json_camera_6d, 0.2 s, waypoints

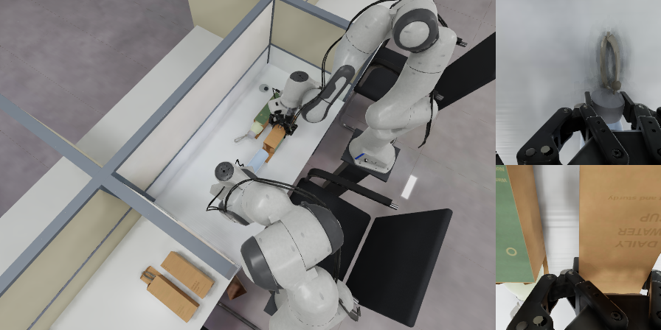R 156 -159 1261, -13 54 83, 82 53 -21, 67. L -37 90 1183, 12 20 97, -82 -53 21, 40. Camera 1166, 0 -36 -93
{"right": {"position": [0.156, -0.159, 1.261], "rotation": [0.554, -0.660, 0.507, 0.823, 0.527, -0.214], "gripper": 0.067}, "left": {"position": [-0.037, 0.090, 1.183], "rotation": [-0.558, 0.824, -0.099, -0.820, -0.530, 0.213], "gripper": 0.040}}

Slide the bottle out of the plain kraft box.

{"right": {"position": [0.155, -0.159, 1.263], "rotation": [0.555, -0.658, 0.509, 0.821, 0.530, -0.211], "gripper": 0.067}, "left": {"position": [-0.044, 0.109, 1.165], "rotation": [-0.561, 0.823, -0.095, -0.819, -0.535, 0.207], "gripper": 0.000}}
